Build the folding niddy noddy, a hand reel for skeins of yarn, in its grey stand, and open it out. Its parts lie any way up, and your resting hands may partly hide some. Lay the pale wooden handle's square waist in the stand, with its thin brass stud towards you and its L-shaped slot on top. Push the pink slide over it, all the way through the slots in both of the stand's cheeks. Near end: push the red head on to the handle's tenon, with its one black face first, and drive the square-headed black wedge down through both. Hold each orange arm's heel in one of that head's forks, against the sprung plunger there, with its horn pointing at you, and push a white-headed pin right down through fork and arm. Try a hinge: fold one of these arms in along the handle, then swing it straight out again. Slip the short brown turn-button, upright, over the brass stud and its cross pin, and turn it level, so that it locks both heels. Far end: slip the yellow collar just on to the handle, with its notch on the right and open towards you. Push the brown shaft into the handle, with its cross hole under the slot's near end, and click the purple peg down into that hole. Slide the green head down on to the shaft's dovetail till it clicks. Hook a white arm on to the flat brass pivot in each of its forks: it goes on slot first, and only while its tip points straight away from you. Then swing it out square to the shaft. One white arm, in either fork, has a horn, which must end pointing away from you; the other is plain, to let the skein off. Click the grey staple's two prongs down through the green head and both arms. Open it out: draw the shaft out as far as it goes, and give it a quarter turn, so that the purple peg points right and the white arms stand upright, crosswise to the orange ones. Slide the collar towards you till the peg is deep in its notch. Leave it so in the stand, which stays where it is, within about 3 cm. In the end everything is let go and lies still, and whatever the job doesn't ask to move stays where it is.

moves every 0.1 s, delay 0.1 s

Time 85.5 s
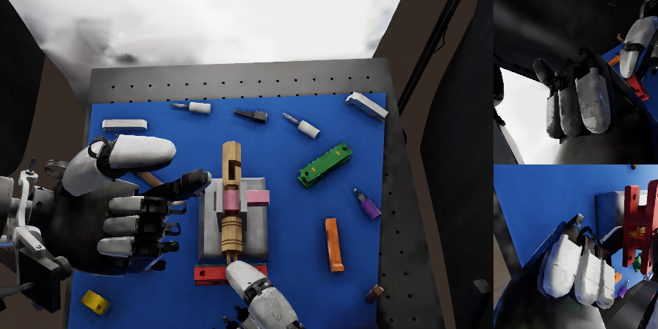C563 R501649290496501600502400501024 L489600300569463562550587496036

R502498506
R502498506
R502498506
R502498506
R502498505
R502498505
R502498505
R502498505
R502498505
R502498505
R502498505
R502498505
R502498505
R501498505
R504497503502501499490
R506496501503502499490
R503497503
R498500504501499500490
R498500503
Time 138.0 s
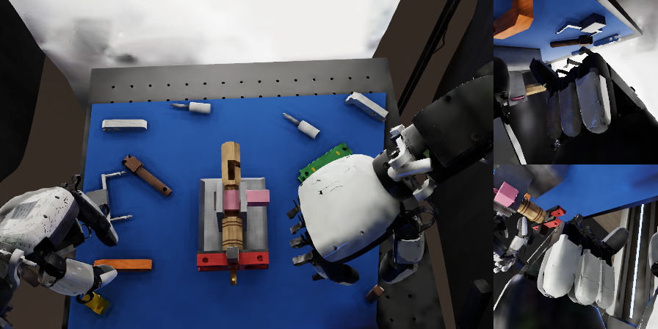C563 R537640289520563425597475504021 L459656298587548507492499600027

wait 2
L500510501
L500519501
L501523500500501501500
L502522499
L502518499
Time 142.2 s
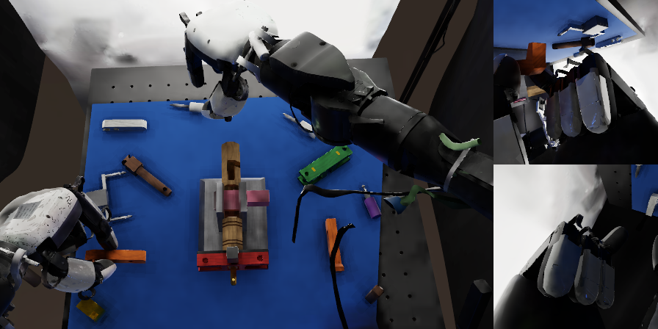C563 R488643352424563483533515407026 L459657298587548506494500600011

R491534522491528499500
R494532516491524499500
R494527508493517499500
R495523504495512500500
R496515501498506500500
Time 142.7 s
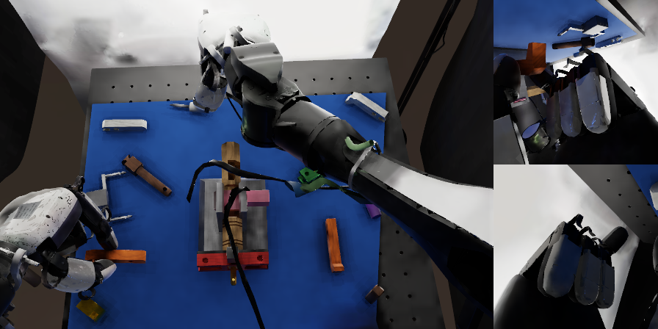C563 R487656363423564507492502400027 L459657298587548506494500600011

R496508498
R496504497
R497502497
R496502497
R496502497
R497502497
R497502497
R497502497
R497502498
R497501498
R498501498
R498501498
R498501499
R498501499
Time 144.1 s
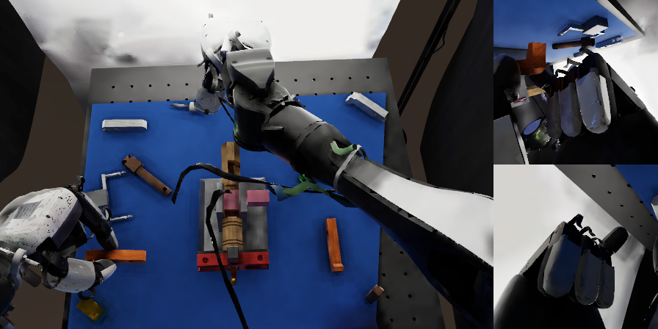C563 R488659364424565510487501401027 L459657298587548506494500600011

R498500499
R498500499
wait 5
R496509498
R494518496499499500500
R493523495
R493522494
R494519495
R500513500
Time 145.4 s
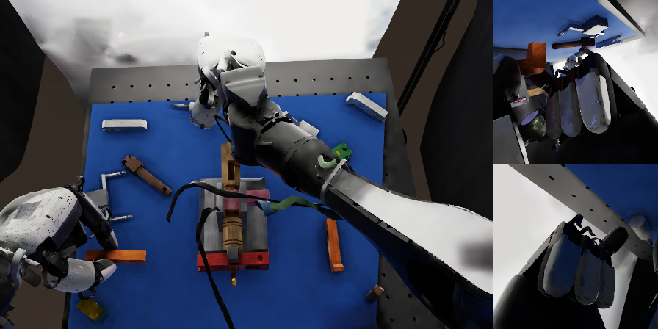C563 R485667361423564508488499401027 L459657298587548506494500600011

R504505504502500498495
R508502505502500497495
R511502505501501497491
R512502506501501497491
R513502506501501497491
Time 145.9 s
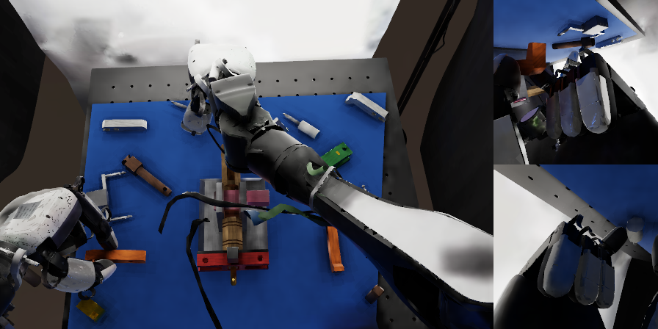C563 R482668360422562507490498401024 L459657298587548506494500600011

R514502506502501497491
R513501506502501497493
R512501505501501498494
R511501505501502498495
R509501504500502498495
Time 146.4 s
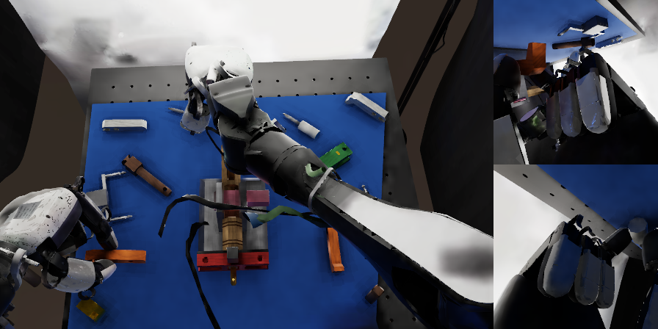C563 R481669360422562506491499400012 L459657298587548506494500600011

R508501503500501499495
R507500503501501499495
R506487503501501499505
R505474503
R502467504
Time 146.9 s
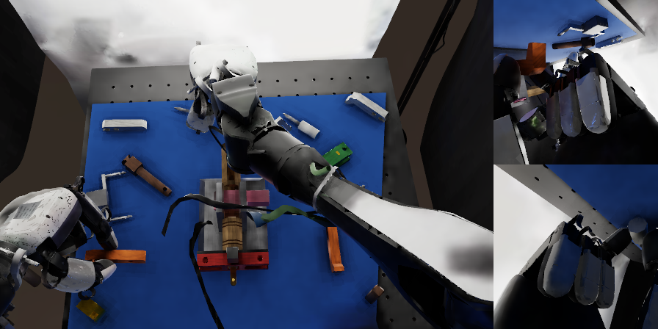C563 R484669360425565507491499400012 L459657298587548506494500600011

R498464505501501503500
R492465507502501505500
R487467509503500506500
R484467510503499506500
R483467510503499505500
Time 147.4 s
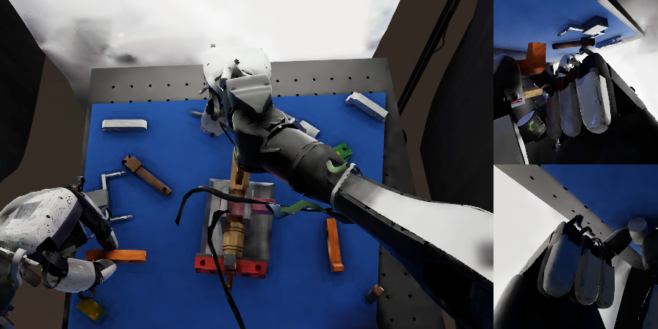C563 R489669358427568506488497401012 L459657298587548506494500600011

R484467510504500506500
R480468508503500507500
R477479501501497506500
R478488497500497506500
R479490496500497505500
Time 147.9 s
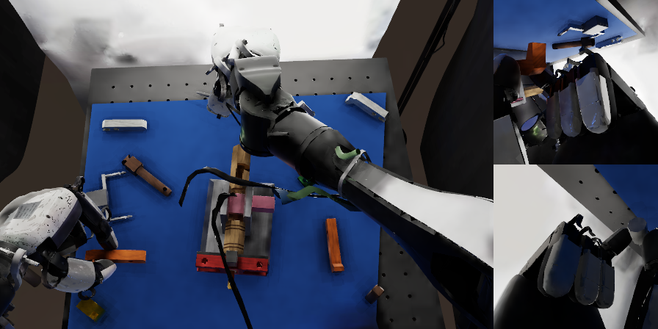C563 R492662363428568511486501401012 L459657298587548506494500600011

R481491496500498504500
R481491496500498504500
R482496493499498504500
R486502492499497501500
R495510493
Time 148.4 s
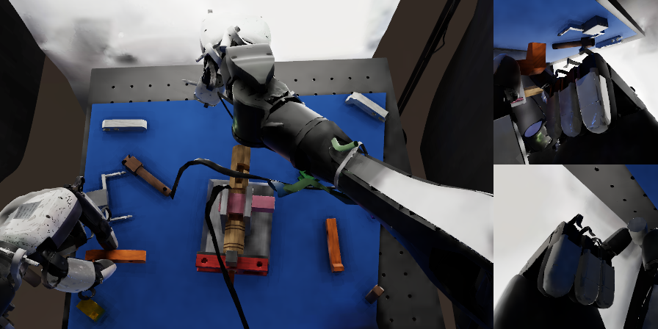C563 R487656364424564511488502401012 L459657298587548506494500600011

R502510496
R508510498
R511509500
R510508500
R508507500
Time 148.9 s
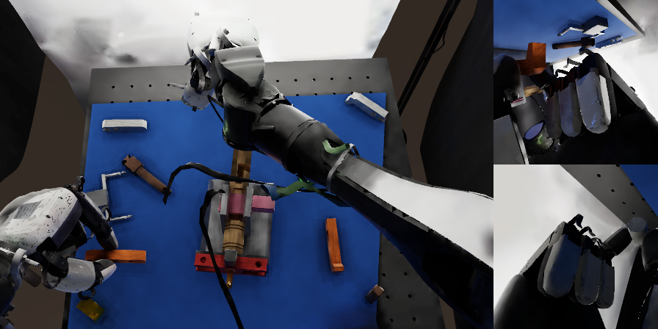C563 R483656362422562509490501401012 L459657298587548506494500600011

R507506500
R506506500
R506506500
R506506500
R506506500
R506505500
R506505500
R505505500
R505505499
R505505499
R505505499
R504505499
R504505499
R504505499
R504505499
R504497498
R504489497
R504481497
R502476498
R500474499
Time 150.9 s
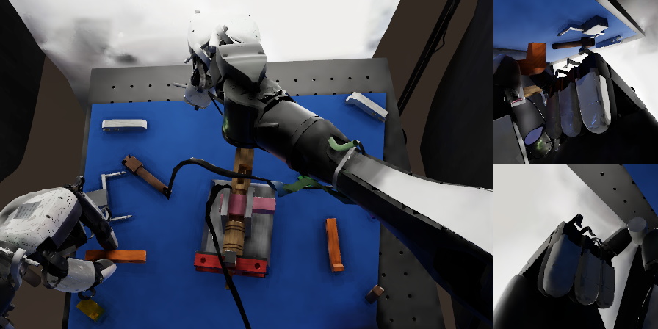C563 R484653361424565508491501400012 L459657298587548506494500600011

R500473500
R499478502
R500484504
R501488506
R501488507
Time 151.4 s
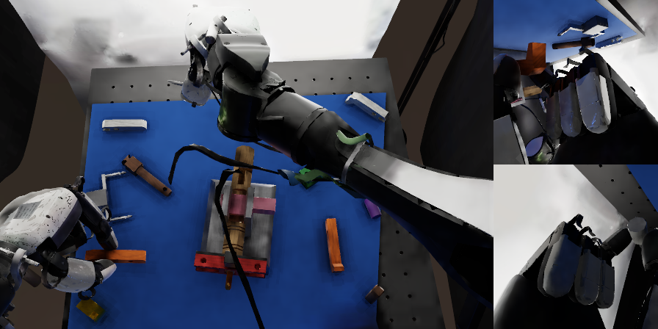C563 R484649359424565506490499400012 L459657298587548506494500600011

R501488507
R501489507
R501492505
R501494504
R501496502
R500498501
